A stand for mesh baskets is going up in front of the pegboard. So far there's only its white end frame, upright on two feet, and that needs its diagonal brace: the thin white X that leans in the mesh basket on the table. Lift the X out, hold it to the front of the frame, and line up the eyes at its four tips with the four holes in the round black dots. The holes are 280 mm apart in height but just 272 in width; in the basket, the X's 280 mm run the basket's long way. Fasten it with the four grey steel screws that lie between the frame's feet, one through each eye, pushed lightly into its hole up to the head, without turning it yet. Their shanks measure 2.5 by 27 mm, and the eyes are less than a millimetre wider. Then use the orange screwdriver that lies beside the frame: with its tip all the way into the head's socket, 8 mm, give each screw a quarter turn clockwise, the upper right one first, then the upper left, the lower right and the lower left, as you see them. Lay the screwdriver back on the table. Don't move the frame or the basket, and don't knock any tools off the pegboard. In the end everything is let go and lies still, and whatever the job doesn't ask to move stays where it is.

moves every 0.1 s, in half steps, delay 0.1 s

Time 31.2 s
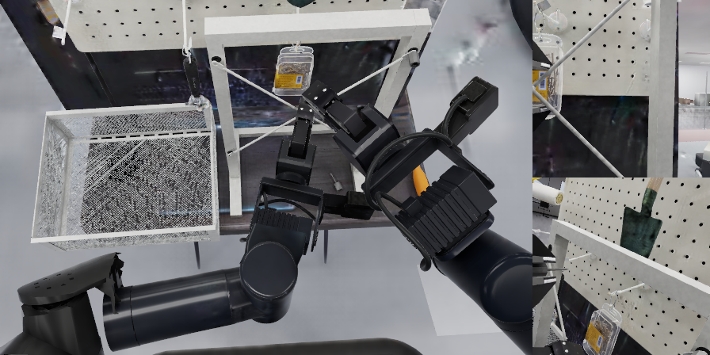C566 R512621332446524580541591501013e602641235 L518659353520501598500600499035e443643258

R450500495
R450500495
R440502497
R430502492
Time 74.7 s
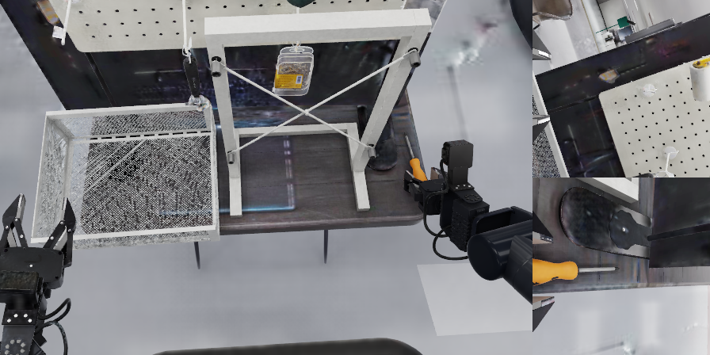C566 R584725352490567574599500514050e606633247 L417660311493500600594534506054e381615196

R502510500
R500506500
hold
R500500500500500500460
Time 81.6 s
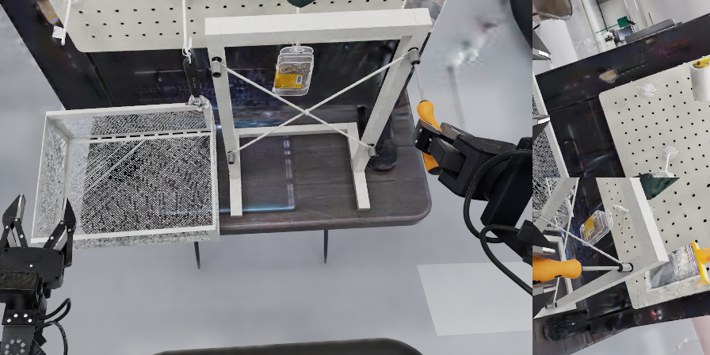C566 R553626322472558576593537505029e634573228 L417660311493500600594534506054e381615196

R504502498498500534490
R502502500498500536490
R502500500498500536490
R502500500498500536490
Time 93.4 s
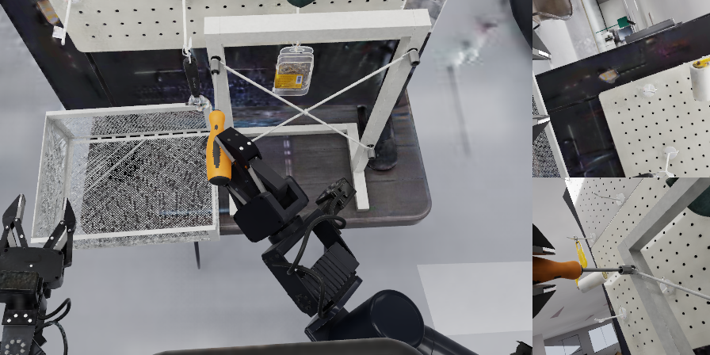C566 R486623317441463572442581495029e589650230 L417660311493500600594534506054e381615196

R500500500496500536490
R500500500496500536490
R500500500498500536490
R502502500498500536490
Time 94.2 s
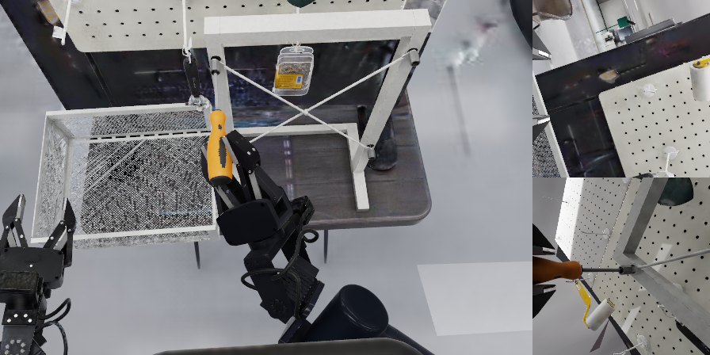C566 R486623317458447573417556493029e580653227 L417660311493500600594534506054e381615196

hold
R500500492
R501500484
R501498474
R502498466
R520522467500500494490
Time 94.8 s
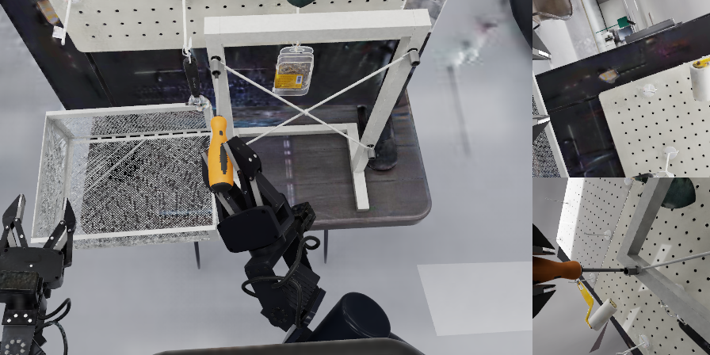C566 R487623313458447573417556493029e583653224 L417660311493500600594534506054e381615196

R538546472501500486490
R533540484501500486490
R528532494501500478490
R532534498504500468490
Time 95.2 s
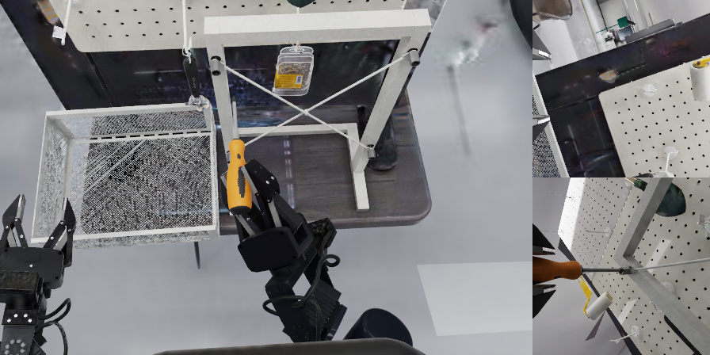C566 R493630309452452573424565494029e591650221 L417660311493500600594534506054e381615196

R540542500504500462490
R540542500502500460490
R540542500502500460490
R538542498502500462490
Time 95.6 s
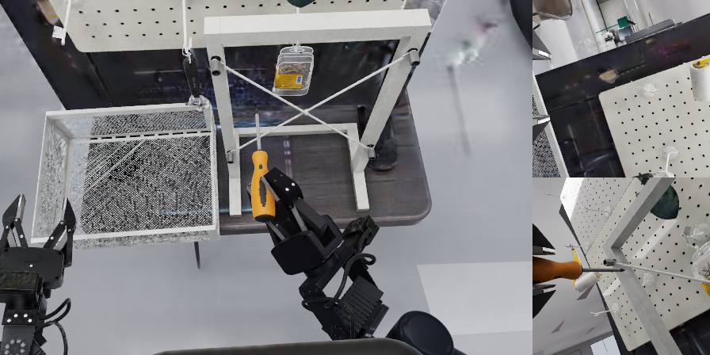C566 R502639310440466572446584495029e603643220 L417660311493500600594534506054e381615196

R538544500502500462490e543468488
R540542500502500462490e539468490
R542542500502500462490
R540542500504500462490
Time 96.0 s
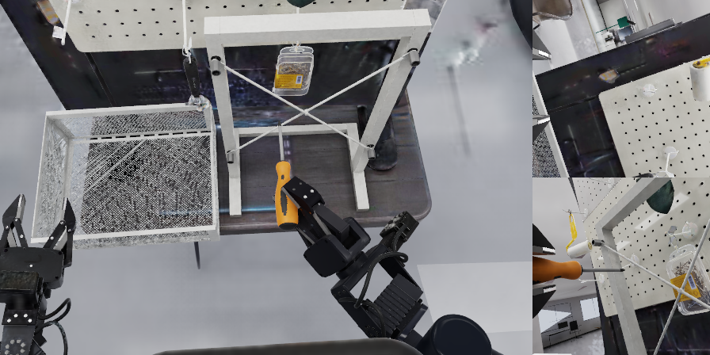C566 R509647310434481572469595497029e611637219 L417660311493500600594534506054e381615196

R538544500504500462490
R538544500502500462490
R540542500502500462490
R540542500502500462490
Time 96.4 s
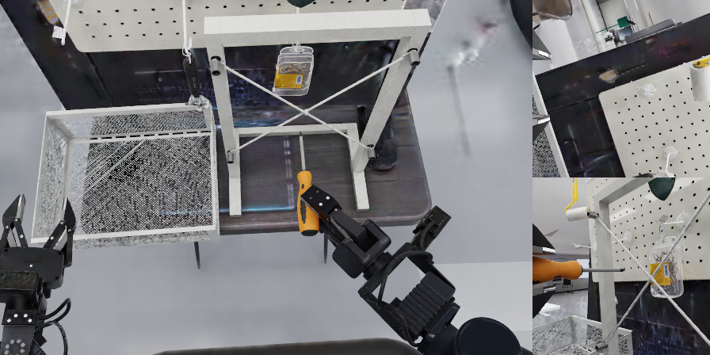C566 R518657311431500572500600500029e619629220 L417660311493500600594534506054e381615196

R540544500502500462490
R540544498502500462490
R538544498502500460490
R538544498502498460490
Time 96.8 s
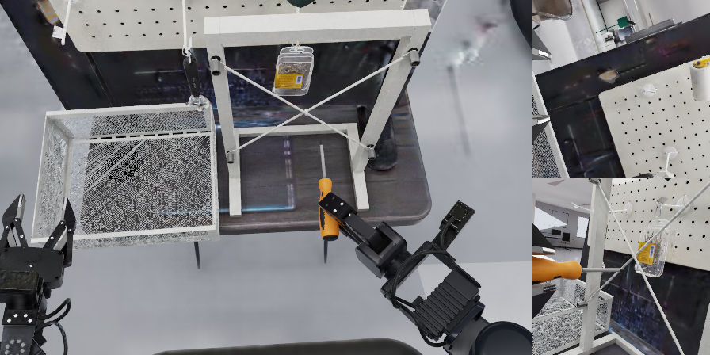C566 R527667311434519573529596502029e623623221 L417660311493500600594534506054e381615196

R538544498502498462490
R542544500502500462490e508486496
R542544500502500462490e506490496
R542546500502500462490
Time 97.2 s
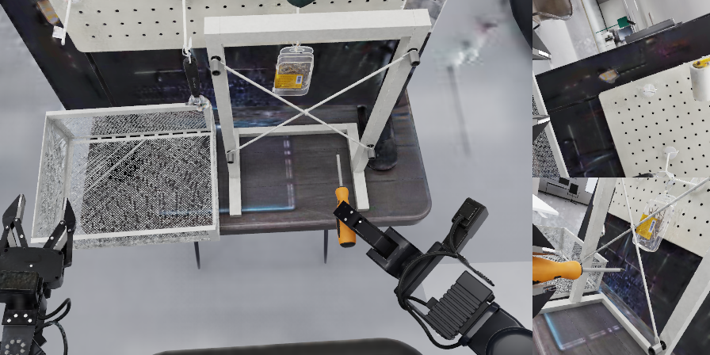C566 R535675312441535573555584504029e625619221 L417660311493500600594534506054e381615196

R542546500502500462490
R540544500502500462490
R540544502502500462490
R540544500502500462490
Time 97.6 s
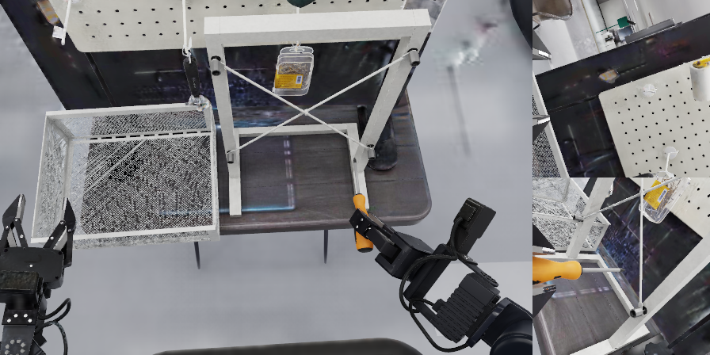C566 R543684312454549574576565505029e626618222 L417660311493500600594534506054e381615196

R538540500502500464490
R532534500502500470490
R526528501501500476490
R520522505499500482490
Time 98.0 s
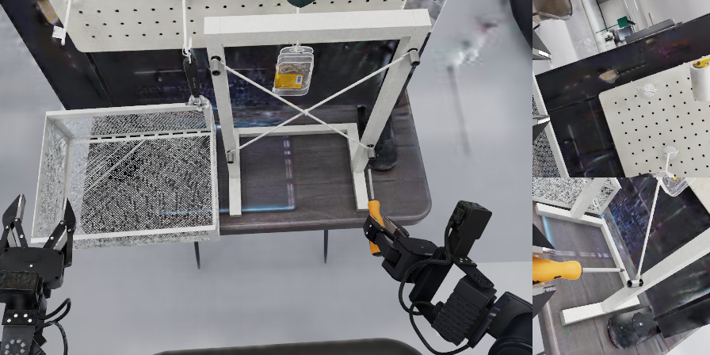C566 R550692312466557575589546505029e626618223 L417660311493500600594534506054e381615196

R514516509499500486490
R512512509501500488490
R510512507501500490490
R510512507501500490490
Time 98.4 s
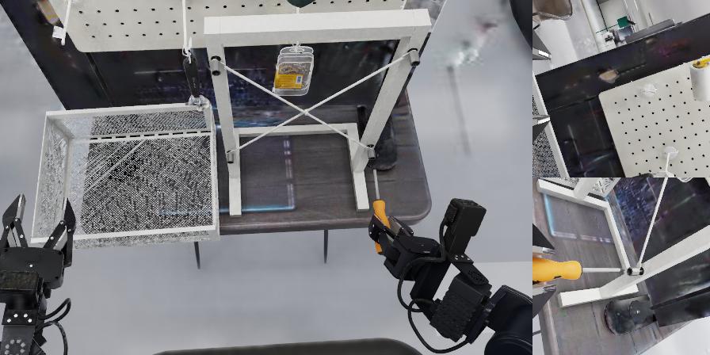C566 R553694314472560575593538505029e625619224 L417660311493500600594534506054e381615196

R508510506500500492490
R504506508
R499504510
R500502506
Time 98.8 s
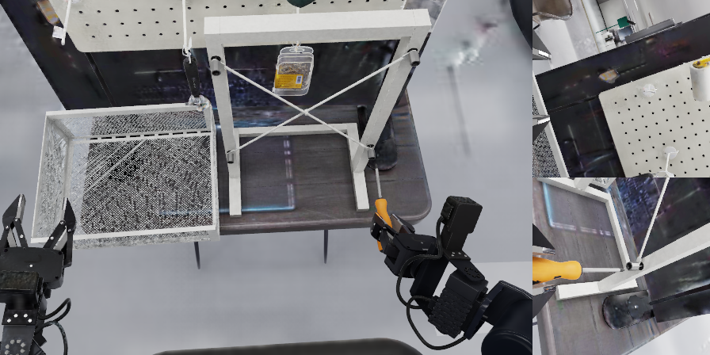C566 R554695315474560575594535505029e625620224 L417660311493500600594534506054e381615196

hold
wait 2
R496502502
R492502504
R492502504
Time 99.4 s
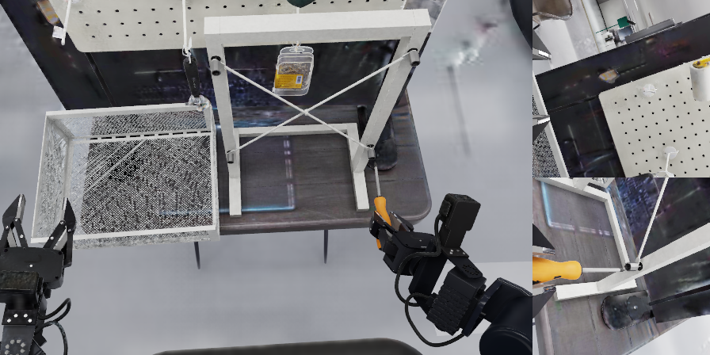C566 R553696316474560575594535505029e624621225 L417660311493500600594534506054e381615196

R498500504
R500500504
R500500506
R500502506
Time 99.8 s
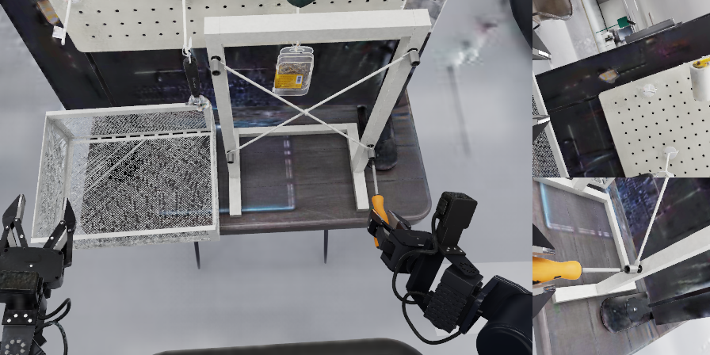C566 R553696317474560575594534505029e623622225 L417660311493500600594534506054e381615196

R500500508
R500500508
R500498508
R500498506
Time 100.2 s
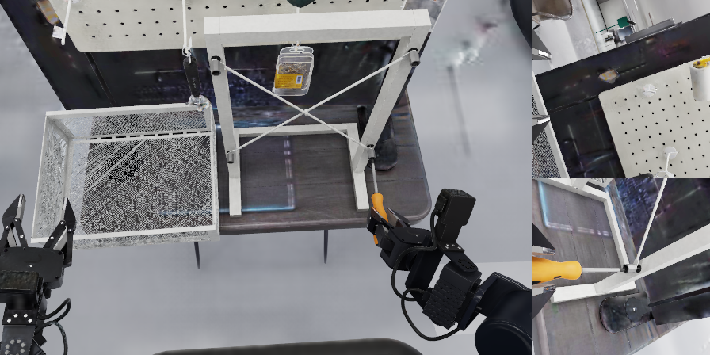C566 R553696318474561575594534505029e623622226 L417660311493500600594534506054e381615196

R500498506
R500498504
R500496504
R500496504
R500496504
R500496504
hold
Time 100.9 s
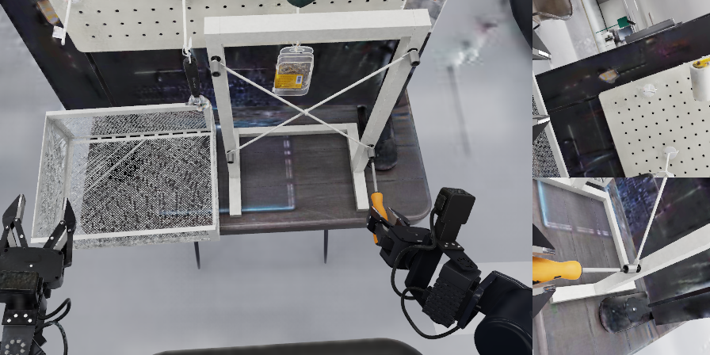C566 R553696319474561575594534505029e623622226 L417660311493500600594534506054e381615196

hold
hold
hold
R500504492
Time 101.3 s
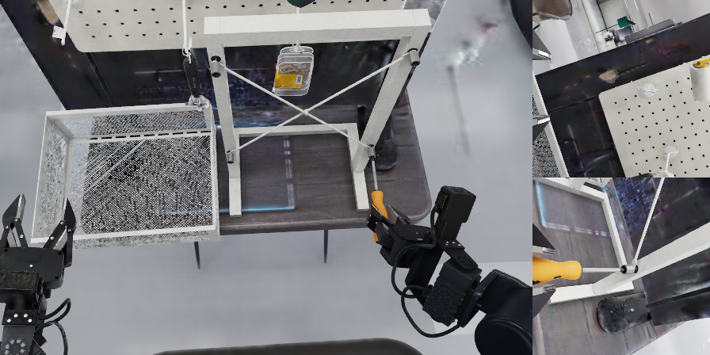C566 R553695319474560575594534505029e623622226 L417660311493500600594534506054e381615196

R501504486
R501504482
R501506480
R501506486
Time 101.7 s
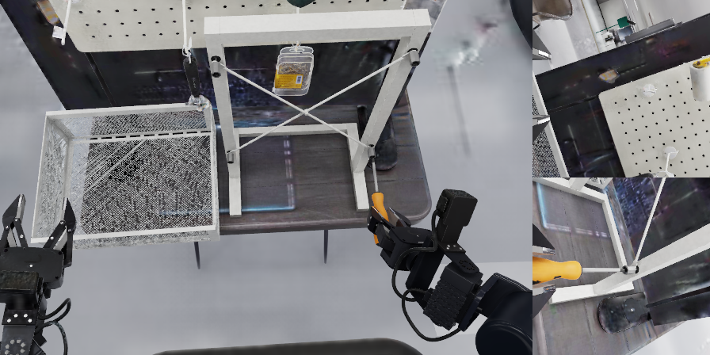C566 R553695317474560576594535505029e623622225 L417660311493500600594534506054e381615196

R501506490
R500506494
R500506494
R500506494
R500506494
R500504496
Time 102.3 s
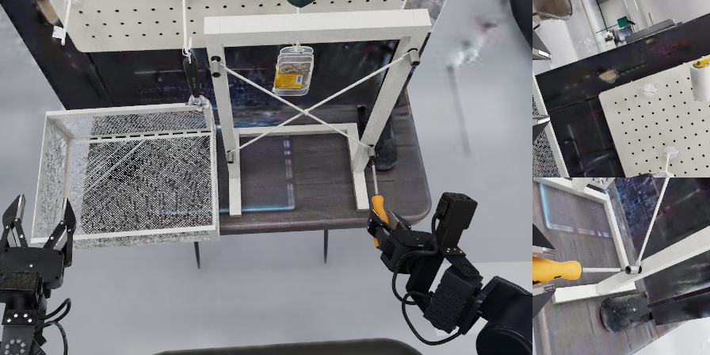C566 R553696317474560575594535505029e623622225 L417660311493500600594534506054e381615196

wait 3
R500500500
R502498504
R502498506
R502498508
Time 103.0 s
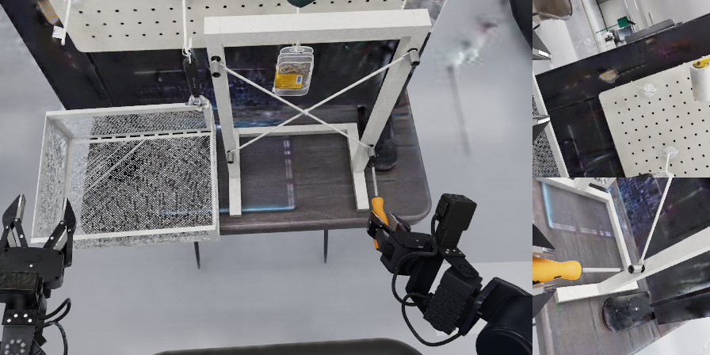C566 R553696316474561575594534505029e623622225 L417660311493500600594534506054e381615196

R499496510
R497496510
R499494512
R499496512
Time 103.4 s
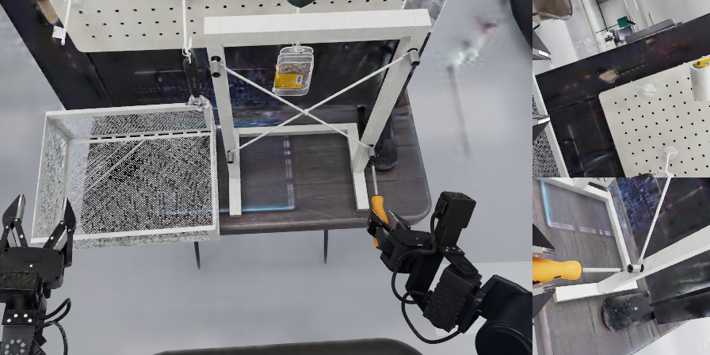C566 R553696317474561575594534505029e623622226 L417660311493500600594534506054e381615196

R499496514
R497496512
R499494510
R500494506
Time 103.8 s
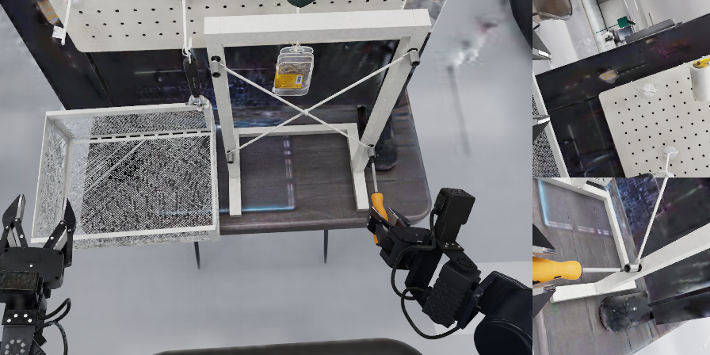C566 R553696319474561575594534505029e623622226 L417660311493500600594534506054e381615196

R500496506
R500496504
R500496504
R500496504
R500496504
R500496504
R500496504
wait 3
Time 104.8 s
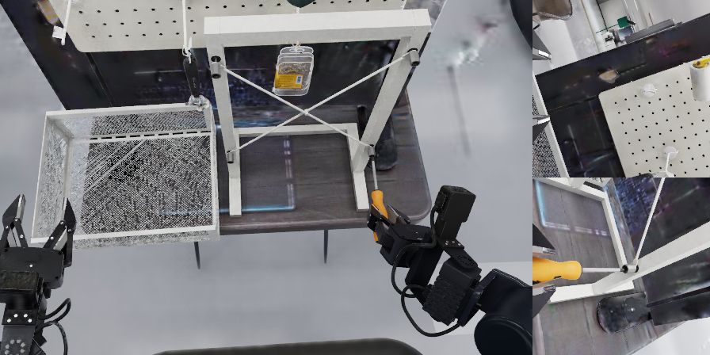C566 R553696320474560575594534505029e623622226 L417660311493500600594534506054e381615196

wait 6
R500502492
R501502486
R501504482
R503504486
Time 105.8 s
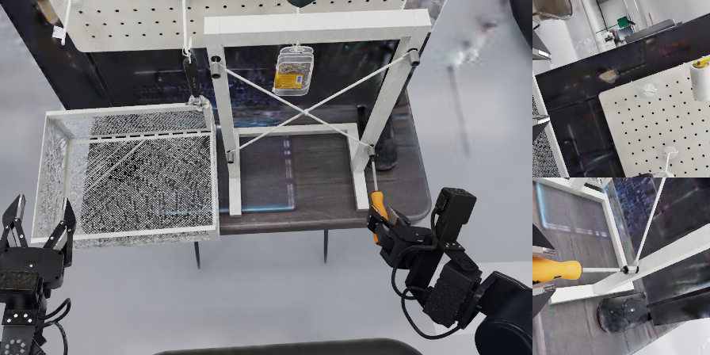C566 R552695318474560575594535505029e623622226 L417660311493500600594534506054e381615196

R502504492
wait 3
R500502500
R500500502
R500500504
R500500506
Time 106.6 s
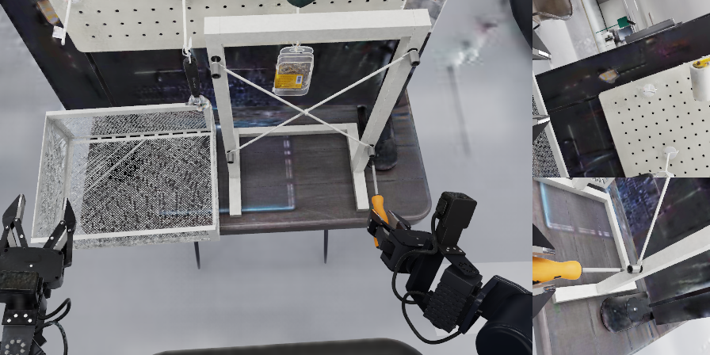C566 R553696317474560575594534505029e623622225 L417660311493500600594534506054e381615196

R500500508
R499498510
R499498510
R499498512
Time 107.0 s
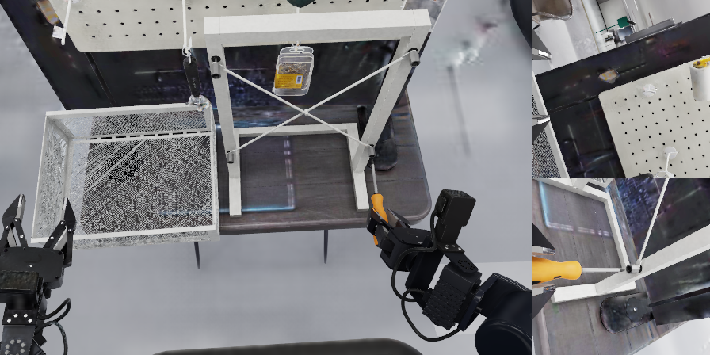C566 R553696318474561575594534505029e623622226 L417660311493500600594534506054e381615196

R499498512
R499496512
R500498508
R500498506
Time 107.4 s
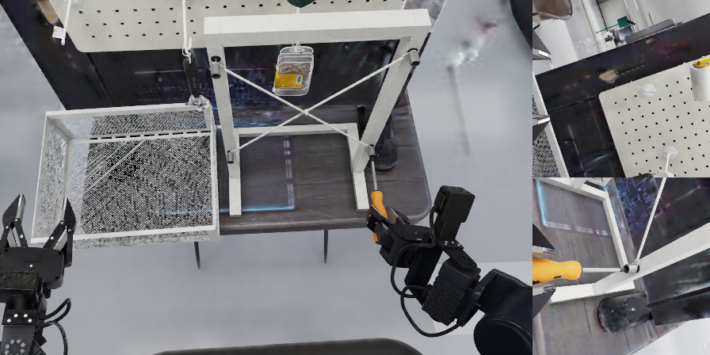C566 R553696319474561575594534505029e623622226 L417660311493500600594534506054e381615196

R500496504
R500496504
R500496504
R500496504
R500498504
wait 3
R500500496
R501500490
R501502486
R501510478
R501510482
